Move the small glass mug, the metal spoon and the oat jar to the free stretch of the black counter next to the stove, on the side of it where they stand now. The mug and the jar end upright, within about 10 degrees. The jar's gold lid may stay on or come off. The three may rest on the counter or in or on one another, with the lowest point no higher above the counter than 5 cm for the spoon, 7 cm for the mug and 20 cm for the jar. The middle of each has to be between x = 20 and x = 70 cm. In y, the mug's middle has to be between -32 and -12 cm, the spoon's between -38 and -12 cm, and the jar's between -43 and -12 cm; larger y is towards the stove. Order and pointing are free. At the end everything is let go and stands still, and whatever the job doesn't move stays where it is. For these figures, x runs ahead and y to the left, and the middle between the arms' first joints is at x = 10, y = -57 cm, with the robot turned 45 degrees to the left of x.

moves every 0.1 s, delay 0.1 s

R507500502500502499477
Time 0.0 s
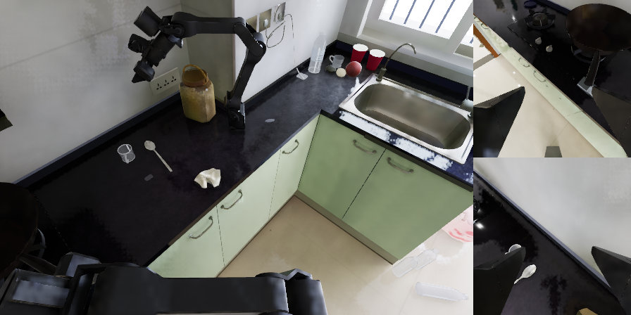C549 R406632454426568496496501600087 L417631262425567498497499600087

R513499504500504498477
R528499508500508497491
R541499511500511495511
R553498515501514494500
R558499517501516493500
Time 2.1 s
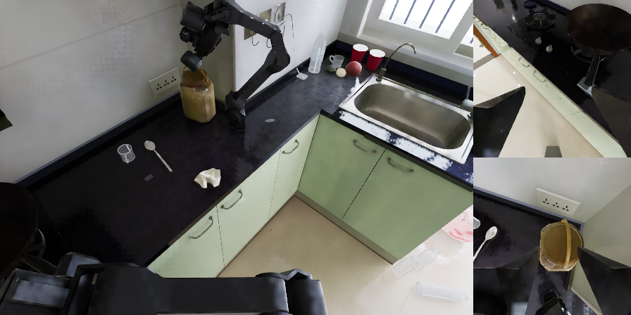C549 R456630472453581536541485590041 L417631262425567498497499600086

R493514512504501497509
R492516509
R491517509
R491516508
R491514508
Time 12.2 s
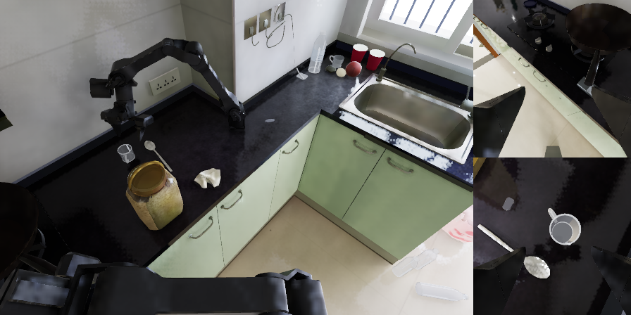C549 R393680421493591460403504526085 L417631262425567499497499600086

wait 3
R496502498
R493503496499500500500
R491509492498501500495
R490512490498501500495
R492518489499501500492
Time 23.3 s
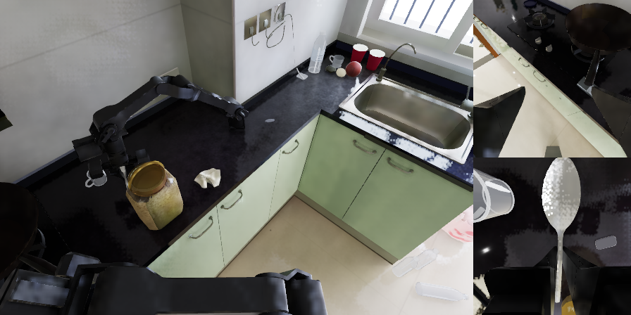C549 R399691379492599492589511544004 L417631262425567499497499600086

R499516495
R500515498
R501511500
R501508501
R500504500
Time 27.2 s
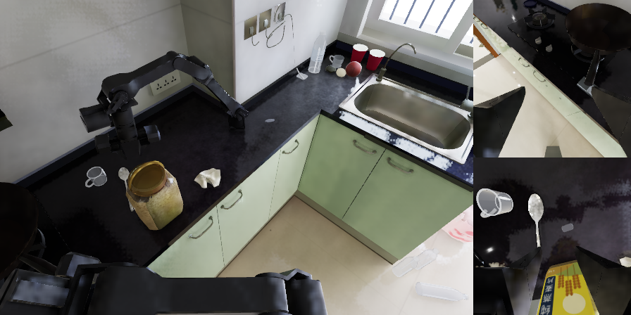C549 R411668387491599492590512542044 L417631262425567499497499600086

done
